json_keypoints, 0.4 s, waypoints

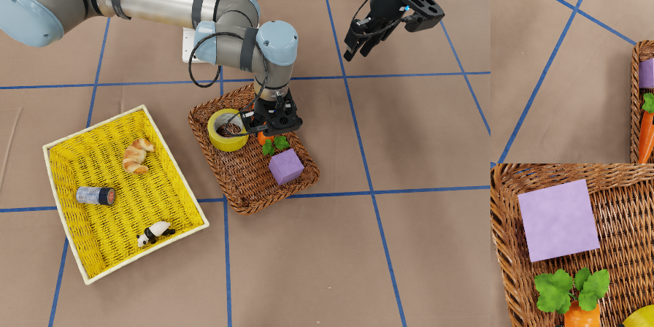R 438 107 76, 0 1 -100, 20 -98 -1, 54. L 335 322 238, 10 -21 -97, 42 -87 24, 56. Camera 872 2 803, -42 5 -90, 7 100 3
{"right": {"points": [437.5, 106.5, 195.9, 430.3, 143.4, 76.1, 445.0, 71.0, 75.6]}, "left": {"points": [322.8, 348.1, 355.1, 350.7, 289.4, 247.4, 318.6, 355.5, 229.6]}}

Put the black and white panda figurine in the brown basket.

{"right": {"points": [461.1, 77.2, 241.2, 461.0, 114.9, 121.3, 460.2, 40.6, 121.0]}, "left": {"points": [322.7, 348.4, 355.2, 350.6, 289.8, 247.4, 318.6, 355.7, 229.7]}}
